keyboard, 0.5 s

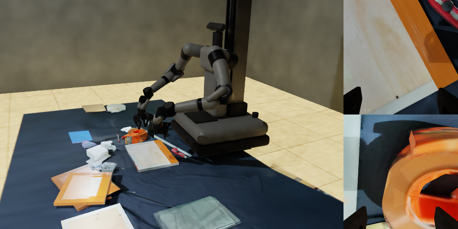R -206 804 1953, 0 100 1, -65 1 -76, 58. L -72 712 1581, 6 90 43, 99 0 -14, 65. Camera 880, 0 34 94, 100 0 0

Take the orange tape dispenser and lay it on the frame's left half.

R> a2 f12 w1
